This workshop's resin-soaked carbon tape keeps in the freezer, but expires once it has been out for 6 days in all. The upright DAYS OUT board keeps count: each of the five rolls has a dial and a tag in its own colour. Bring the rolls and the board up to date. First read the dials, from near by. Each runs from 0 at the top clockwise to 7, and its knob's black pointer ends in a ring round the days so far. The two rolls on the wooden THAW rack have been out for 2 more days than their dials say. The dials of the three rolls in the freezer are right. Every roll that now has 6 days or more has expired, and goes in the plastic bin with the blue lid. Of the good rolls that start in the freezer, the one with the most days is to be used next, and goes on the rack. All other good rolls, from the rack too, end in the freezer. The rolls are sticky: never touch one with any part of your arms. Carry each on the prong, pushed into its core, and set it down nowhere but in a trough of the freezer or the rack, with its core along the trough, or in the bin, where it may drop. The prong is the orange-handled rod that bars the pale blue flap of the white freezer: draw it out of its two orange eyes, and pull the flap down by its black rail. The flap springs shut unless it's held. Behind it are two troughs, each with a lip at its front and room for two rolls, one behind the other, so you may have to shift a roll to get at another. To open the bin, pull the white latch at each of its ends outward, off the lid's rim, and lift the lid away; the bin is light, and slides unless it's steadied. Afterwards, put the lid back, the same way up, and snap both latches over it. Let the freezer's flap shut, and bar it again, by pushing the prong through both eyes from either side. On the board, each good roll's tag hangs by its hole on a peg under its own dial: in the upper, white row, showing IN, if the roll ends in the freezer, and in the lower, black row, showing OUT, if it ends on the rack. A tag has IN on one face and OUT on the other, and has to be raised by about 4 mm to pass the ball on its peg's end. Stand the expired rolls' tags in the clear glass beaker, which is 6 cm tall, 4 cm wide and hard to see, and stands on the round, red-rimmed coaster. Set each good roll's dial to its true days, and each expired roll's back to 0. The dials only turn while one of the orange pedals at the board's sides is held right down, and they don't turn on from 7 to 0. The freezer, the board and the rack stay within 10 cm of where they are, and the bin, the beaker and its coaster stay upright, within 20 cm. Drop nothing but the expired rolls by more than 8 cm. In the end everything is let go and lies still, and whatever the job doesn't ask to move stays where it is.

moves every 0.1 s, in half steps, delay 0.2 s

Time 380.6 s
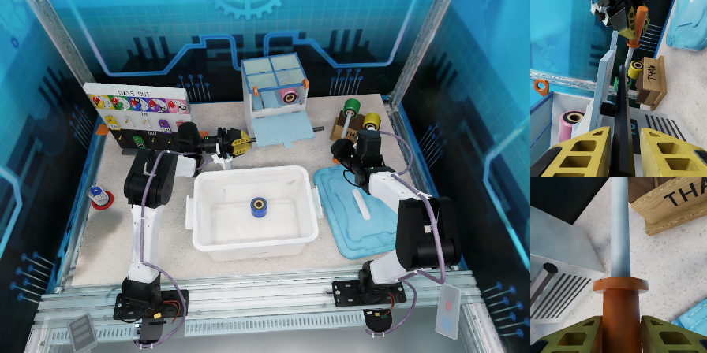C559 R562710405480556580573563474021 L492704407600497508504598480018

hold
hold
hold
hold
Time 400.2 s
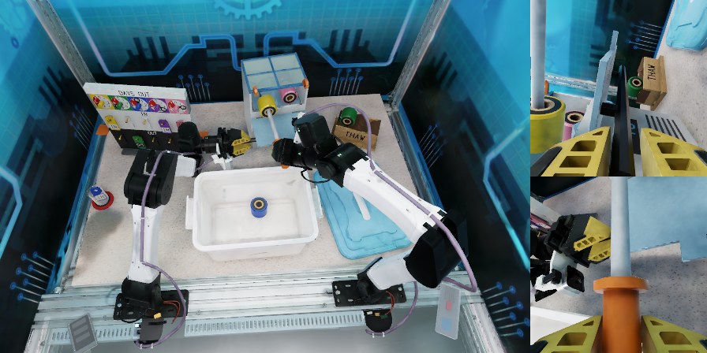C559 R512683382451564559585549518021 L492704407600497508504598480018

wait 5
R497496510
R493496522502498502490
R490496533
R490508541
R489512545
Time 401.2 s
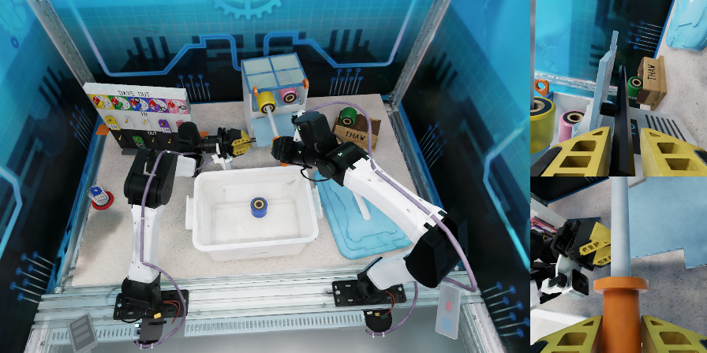C559 R512681383450562560585549520021 L492704407600497508504598480018

R488512541
R486510539
R486510539
R490512537
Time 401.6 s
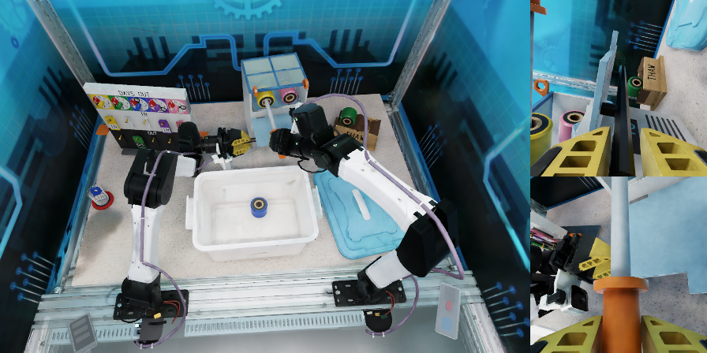C559 R510681390450562560585549519021 L492704407600497508504598480018

R494514534
R498516530
R498518530
R499520522496500498490
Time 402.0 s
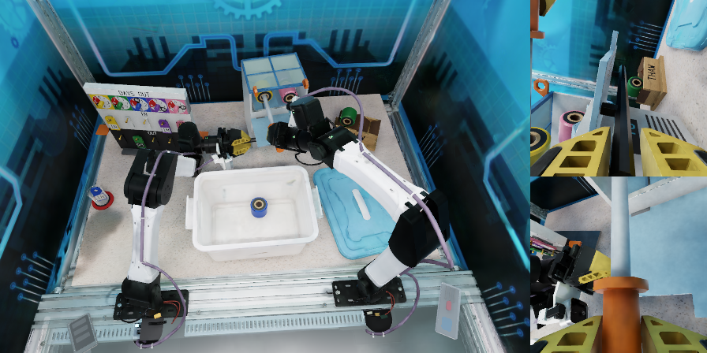C559 R509681395450562561585549519021 L492704407600497508504598480018

R497520514
R498518508
R498514508498500500490
R495524510
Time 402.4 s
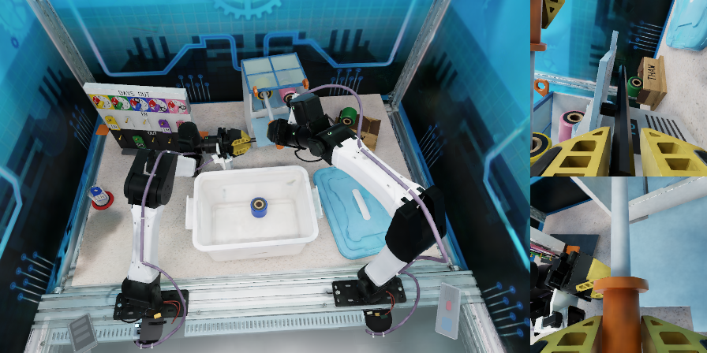C559 R509681397450562561585549519021 L492704407600497508504598480018

R495536510
R495536510
R496542508
R498548506
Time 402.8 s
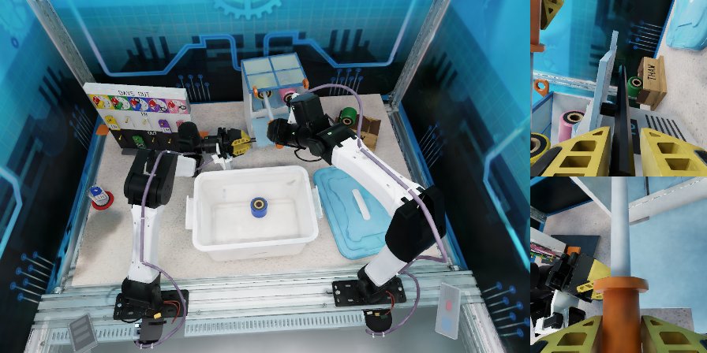C559 R509681397450561561585549520021 L492704407600497508504598480018

R498552504
R500554502494500498490
R502558498492500498490
R504558498490500495490
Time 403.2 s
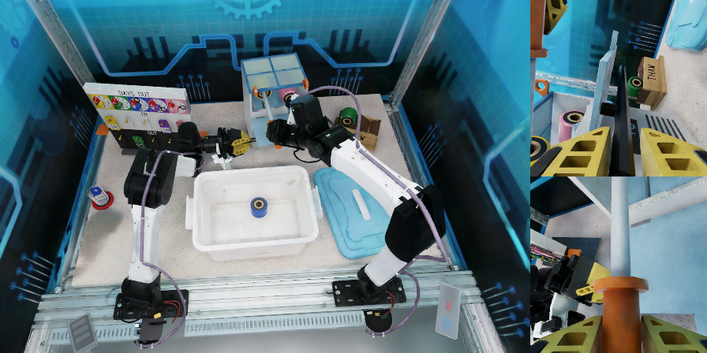C559 R508682398449560562584550521021 L492704407600497508504598480018

R504556496490500495490
R504550496490500495490
R504550494490500495490
R504548494490500495490
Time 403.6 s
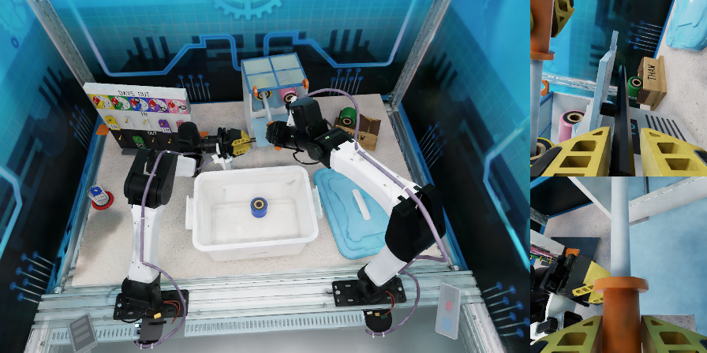C559 R508684398449559562584550521021 L492704407600497508504598480018

R504548494490500495490
R504546494490500495490
R504546494490500495490
R504540496490500495490
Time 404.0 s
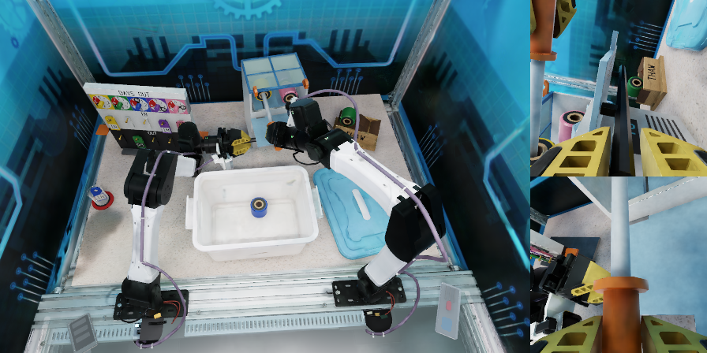C559 R508685398449560562584550521021 L492704407600497508504598480018

R502528498492500498490
R502516500
R502508498
R502504498
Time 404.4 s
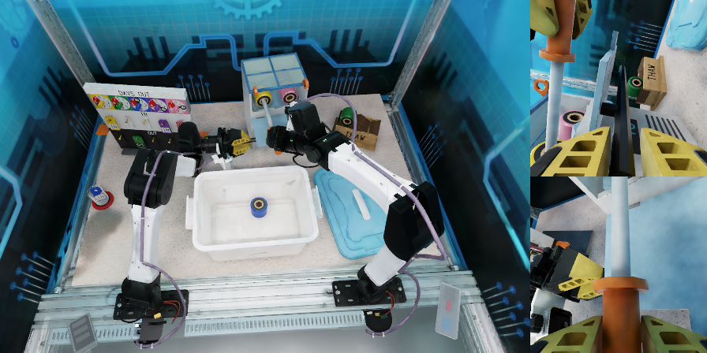C559 R509689398451563560585549519021 L492704407600497508504598480018

R500504498
R500504498
R500504498
R500504498
R500504498
R500504498
R500504498
R500504498
hold
R502502492
R505502486
R505500480498502498490
R508494474
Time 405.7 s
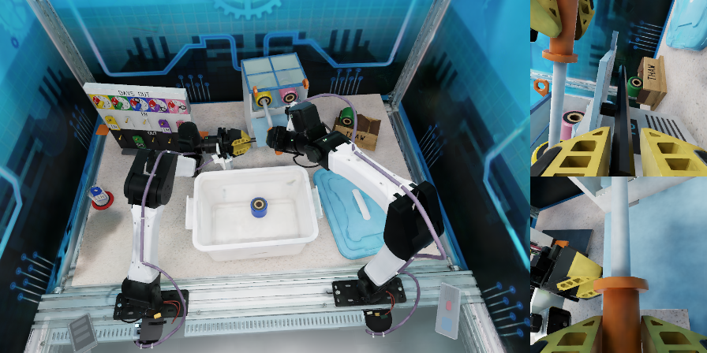C559 R509690397450563559585549519021 L492704407600497508504598480018

R510492467
R514492459
R515490453
R513490449
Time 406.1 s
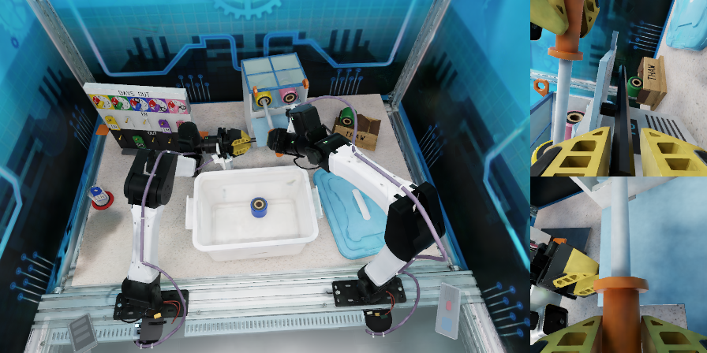C559 R510691396450563560585549519021 L492704407600497508504598480018

R513490449
R513492449
R515492449
R515492449
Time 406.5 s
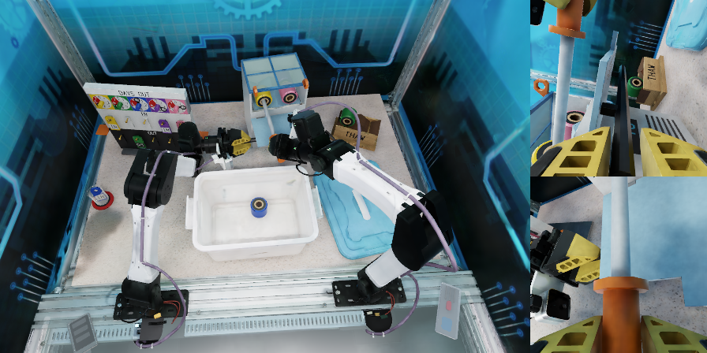C559 R511690390450563559585550519021 L492704407600497508504598480018

R515494449
R517494449498506498490
R519494445498506496490
R521494441496506496490
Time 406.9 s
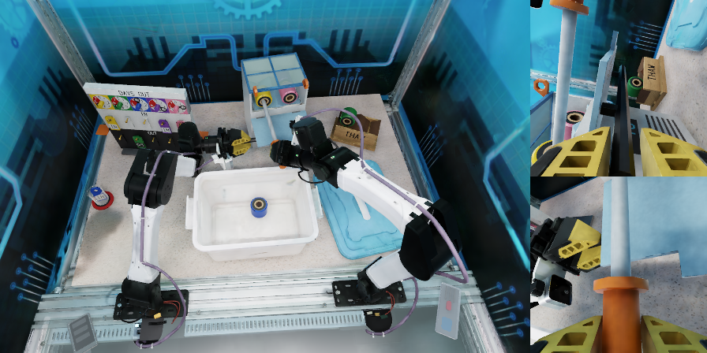C559 R511691385449563559584550519021 L492704407600497508504598480018

R528486434498506496490
R532478428500504496490
R529478444500506496490
R535476452502506496490
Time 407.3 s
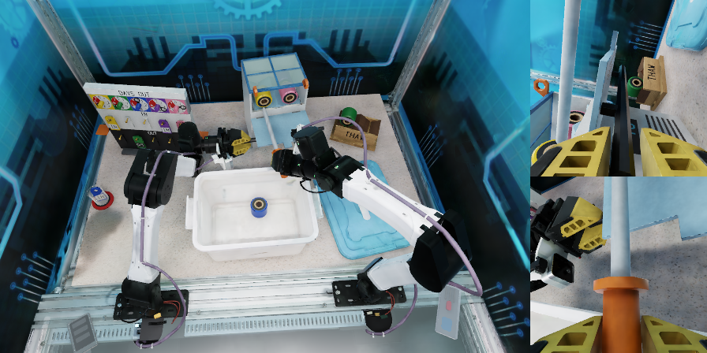C559 R513691376449564558584550519021 L492704407600497508504598480018

R536480460500506496490
R538484460500506496490
R536482462500506496490
R532484466500506496490
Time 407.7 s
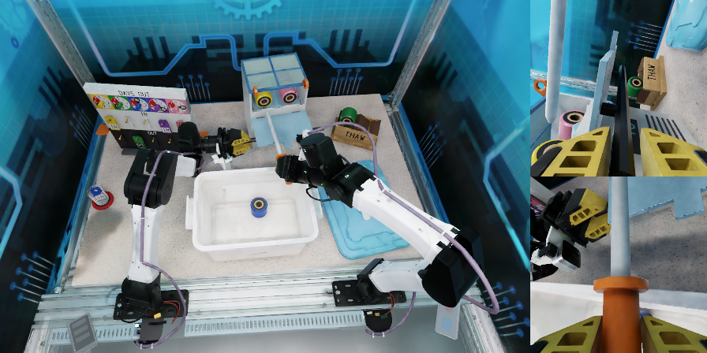C559 R516687371448563559584551520021 L492704407600497508504598480018

R530490470500506494490
R528492472498506494490
R528492474498506494490
R528490474500504496490
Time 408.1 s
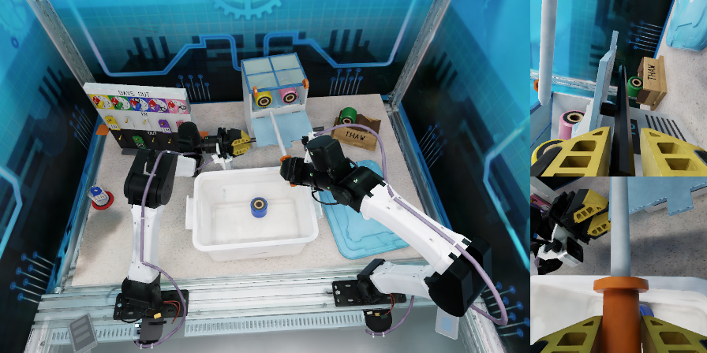C559 R518685368448562559584551520021 L492704407600497508504598480018

R525488475
R521488479
R519494483500504496490
R517498485500504496490
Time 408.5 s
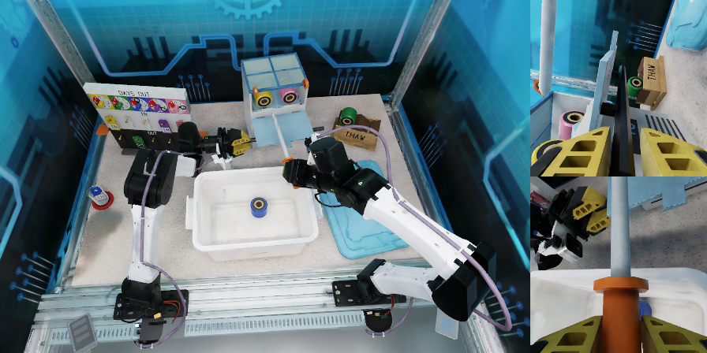C559 R519684366448562559584551520021 L492704407600497508504598480018

R517496485500504496490
R515496487500504496490
R515496487500504496490
R513496489
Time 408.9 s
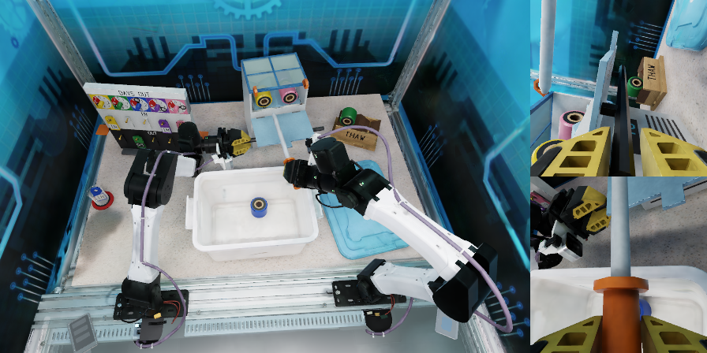C559 R520684366449563559584551519021 L492704407600497508504598480018

R510496495
R506500498
hold
hold
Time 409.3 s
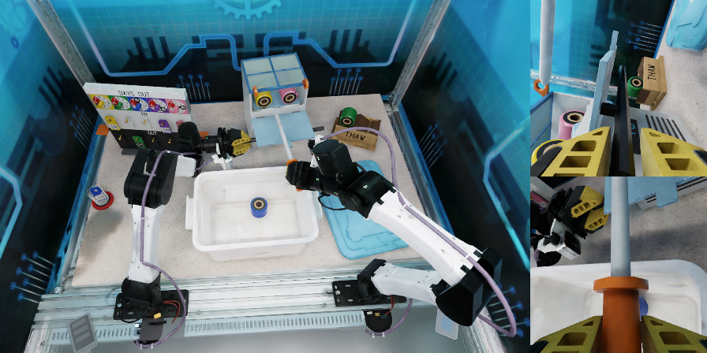C559 R522683364450563560585549518021 L492704407600497508504598480018

hold
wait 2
R521488517512496495490
R544476533523492489490
R552470539527488488490
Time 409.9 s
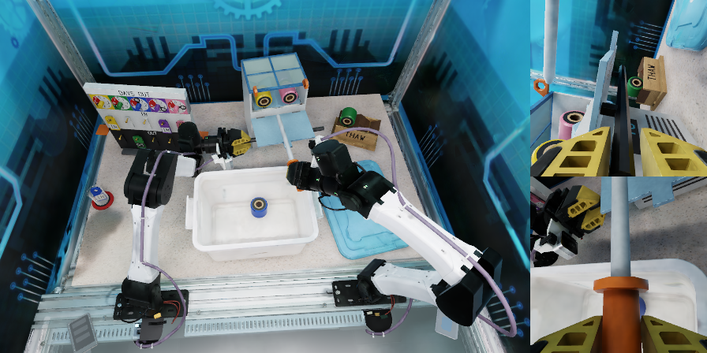C559 R522684364451563560585549518021 L492704407600497508504598480018

R560464544533484484490
R552462541535476482490
R544462539535474484490
R542454542539472484490
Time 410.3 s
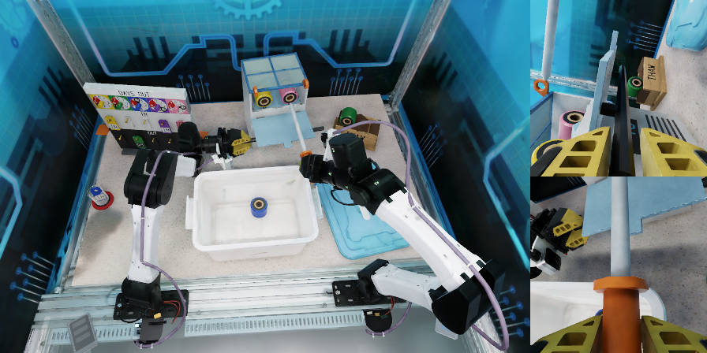C559 R534681371457560567589539522021 L492704407600497508504598480018

R541446544543470482490
R535444544543470484490
R537438546545470485490
R537434550547468483490
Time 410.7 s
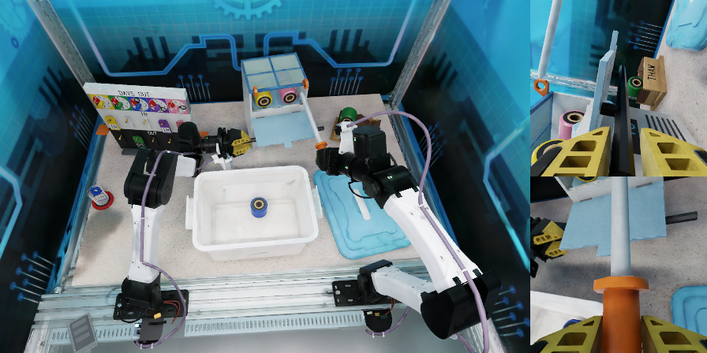C559 R545678378458557571591528531021 L492704407600497508504598480018

R535434550545470485490
R537430556547468483490
R539426558551468483490
R537426554549470483490
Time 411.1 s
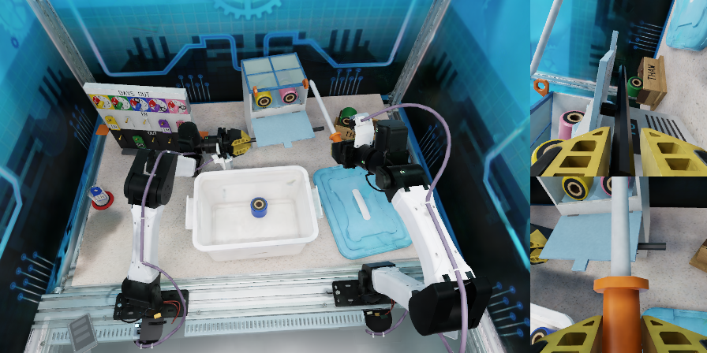C559 R554675384457551575590516540021 L492704407600497508504598480018

R539424554551470481490 L500488498490500499500
R541420556553468479490 L500476498480498497500
R539424552551470481490 L500470498476498497500
R543426553551470479490 L500458500470496494500
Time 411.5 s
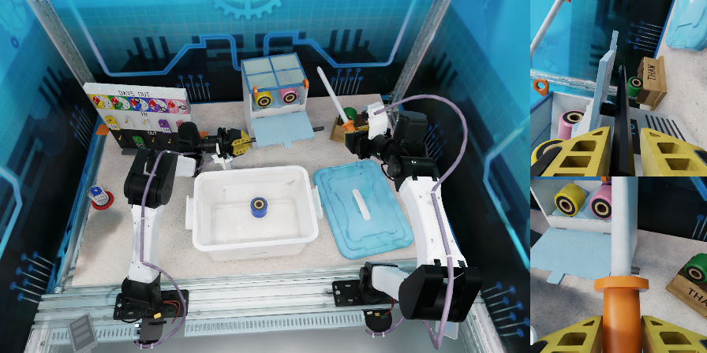C559 R563670391455542579588503548021 L492704407600497508504597477018

R545426553551468477490 L500448500468494494500
R543428549549470479490 L498446502470492494500
R545432551551470477490 L498440508470486496500
R545436551554468473490 L497434514468482498500
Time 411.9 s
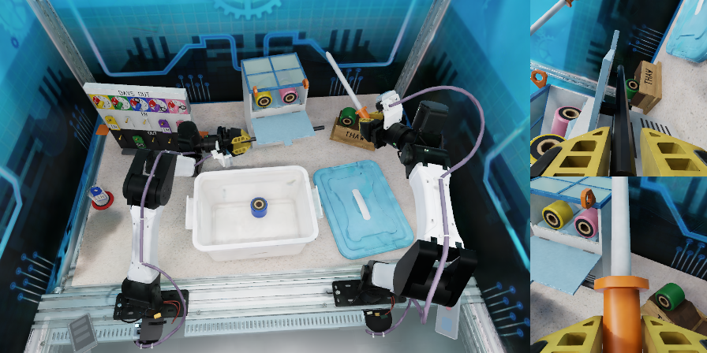C559 R573665399453533582584488553021 L492702407600497508506593463018

R534442542547472477490 L497440514474484498500
R531450546550472475490 L495440518472478500500
R529454548552470471490 L495440522468474504500
R531462556556470465490 L494438526463468508500
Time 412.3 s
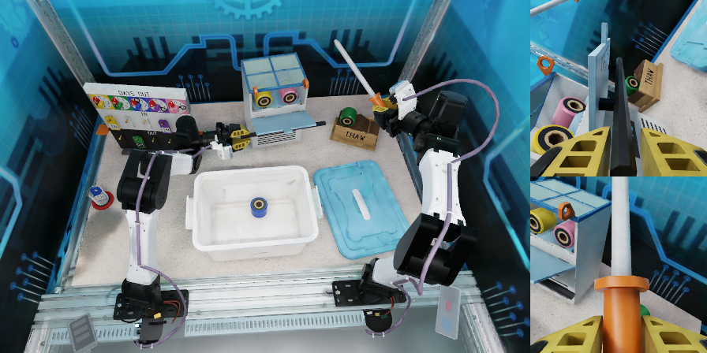C559 R580661406448524582577472557021 L492697408599499514508586450018

R531472558558470463490 L494438530463464512500
R521480555558470461490 L494444532467462518500
R517482555560470459490 L494446534471460524500
R517484553560472459490 L494448534474460529500
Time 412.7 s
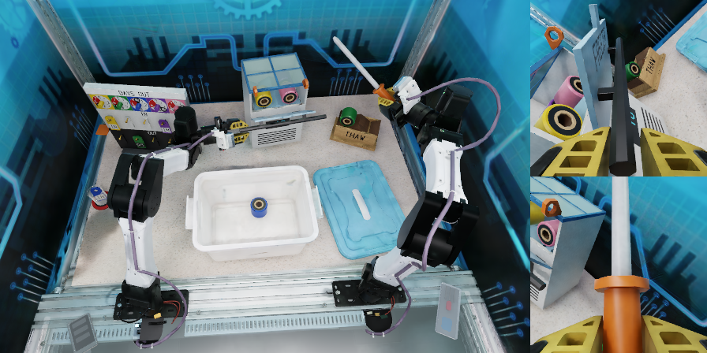C559 R585661416442516580566451557021 L490692411596510527512573432018

R519486553560472459490 L494448530478462531500
R521488551558472459490 L492450526482464535500
R521492551558474459490 L493450522484466537500
R521498549556474459490 L493448518484466537500
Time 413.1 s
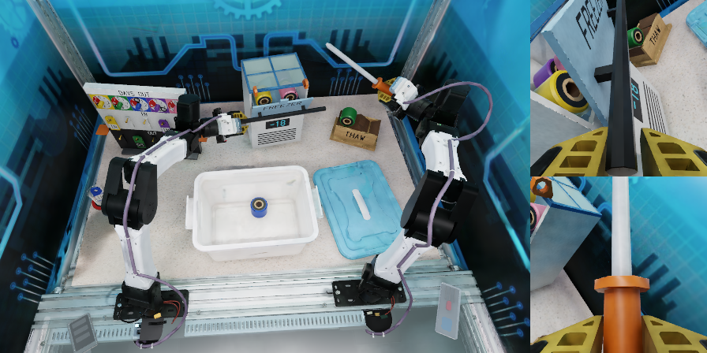C559 R587662425436508576551430550021 L489691417586530541516560422018

R521504549556474459490 L493446516486468537500
R523508549554474459490 L500450506494480526500
R523512547552476461490 L502460502503490516500
R523514545552476461490 L502478500506498508500
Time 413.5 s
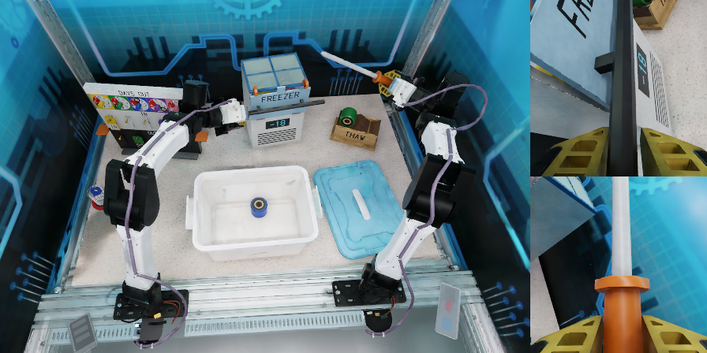C559 R589663435429502571532412535021 L488687420572550549519554418018

R523518545550476461490 L504478500506500504500
R524522541546478465490 L504476500508502502518
R522528537540478468490 L504476500508502502518
R511534525527482476490 L504476502508502500510
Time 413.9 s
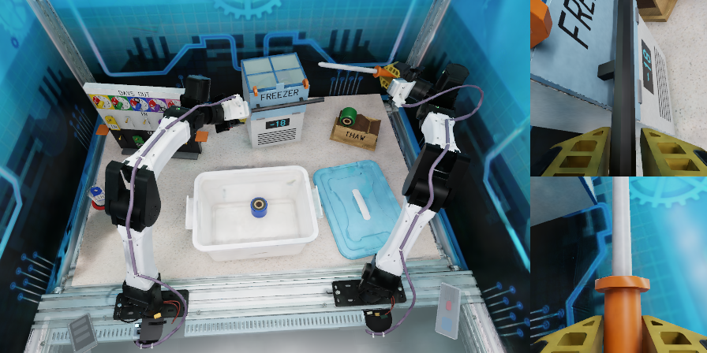C559 R591663444423499564513402514021 L487687420569553549519553417025

R501536516519484481490 L505466510512500497500
R488536503509488488490 L496460502512500497500
R480532499502490494490 L484456495512500497500
R476532497498492498490 L475454489510500497500
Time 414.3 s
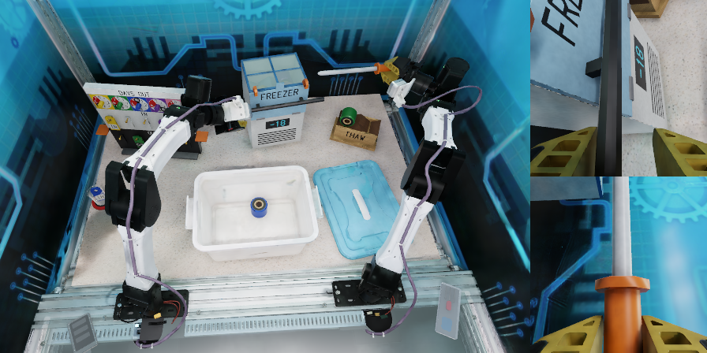C559 R592663447420498560501400499021 L487687419568555548517552416035

R470532496496492500490 L471448482510500497500
R472528494496494500490 L471446476510500497500
R482512493 L473452480508500494500
R492500492 L475464481506500494500
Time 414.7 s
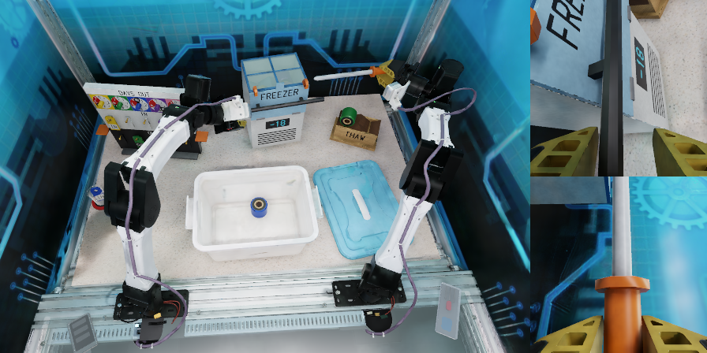C559 R588667447419500558501400501021 L486685418568554549516554417035

R499492490 L477472481
R499490490 L475474479
R498490492 L475466479504502494500
R498488492 L475462477504504494500
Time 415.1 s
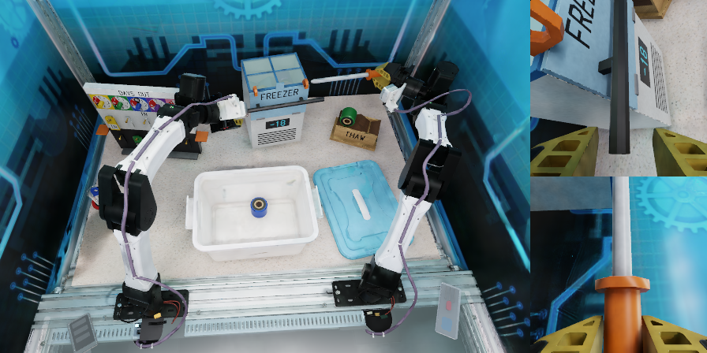C559 R587669447418500557501400502021 L484684417567554550517554418035

R498486492 L481464477504504494500
R500488494 L487468479504504494500
R500494496 L493472482504504494500
L493472484504504492500
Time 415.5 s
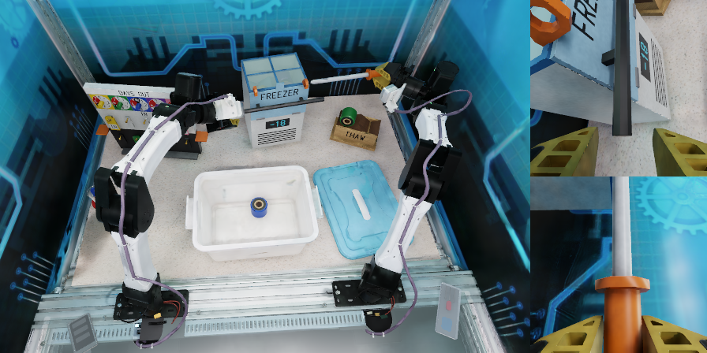C559 R587667447418500557500400499021 L482682416567555550517555418035

R502504500 L493472484504504492500
R502506500 L493472484504504492500
R502504500 L495472488504502494500
R500504500 L498480494504502494500
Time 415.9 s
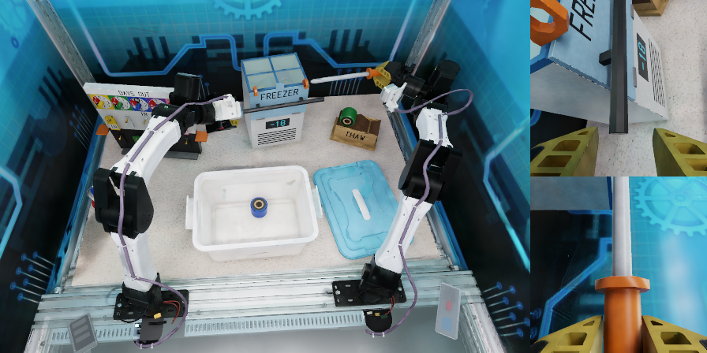C559 R587667446418500557500400499021 L481681415568554550517554418035

R500504500 L500492500
R500504500
R500504500 L500502506
R500504500 L502500506
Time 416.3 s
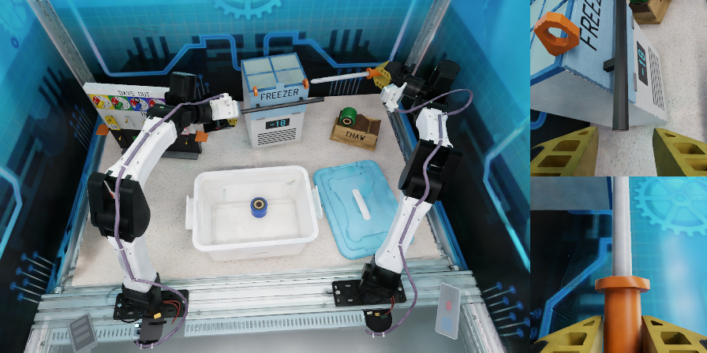C559 R587667446418500557500400499021 L481679413570552549517555418035

R500504500 L502500506
R500504500 L500500506
R500504500 L500500504
R500504500
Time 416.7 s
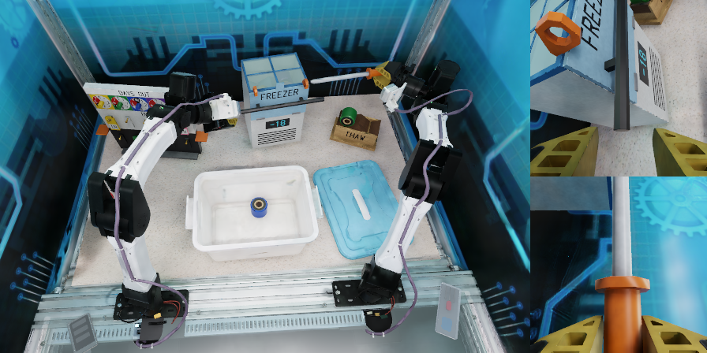C559 R587667446418500557500400499021 L481678414570551550517556419035

R500504502 L500504502
R500504502
R500504502 L500504502
R496504500 L500504502
R492504500 L500504502
R488502497500498502490 L500504502
R484496497
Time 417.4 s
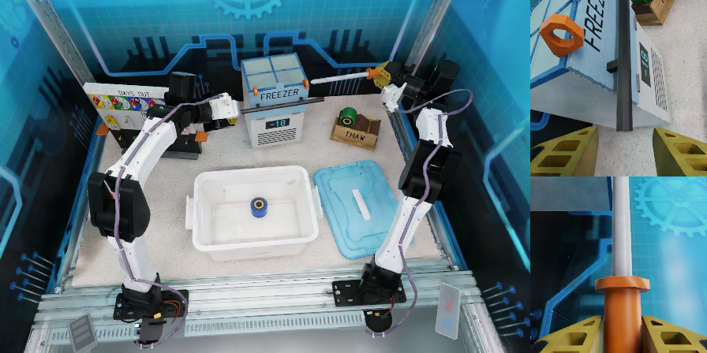C559 R587668446418500557500400500021 L481678414570551550517556419035

R480490497
R478486497
R476482497
R478478495
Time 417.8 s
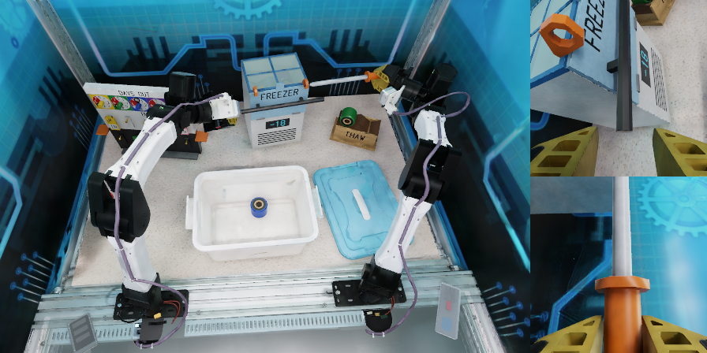C559 R586670446417500556501400501021 L481678414570551550517556419035

R478474495
R478470493
R484468495
R484470495
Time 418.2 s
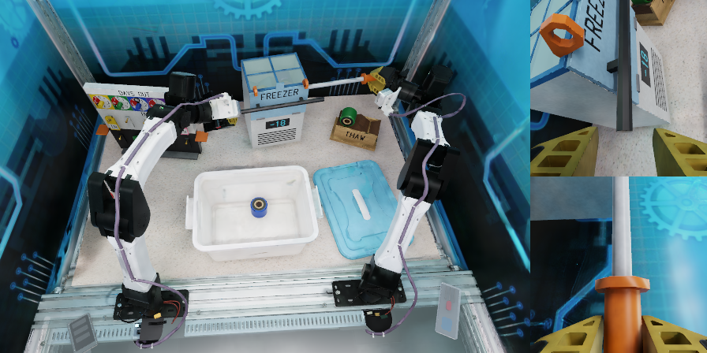C559 R584671446417500556501400501021 L481678414570551550517556419035

R484468497
R484470497
R484468497
R484470497
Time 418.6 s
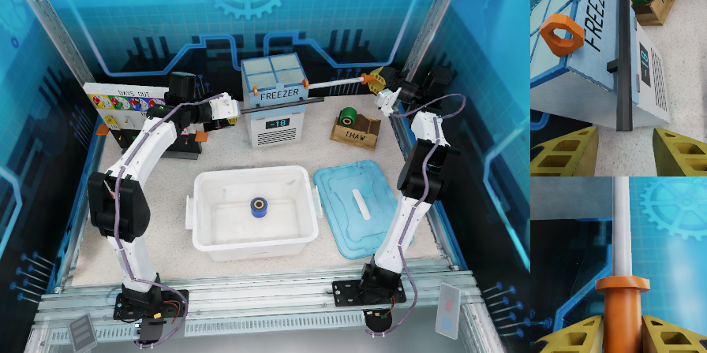C559 R584671445417500556501400501021 L481678414570551550517556419035

R484470497
R484472497
R484482499
R488494499
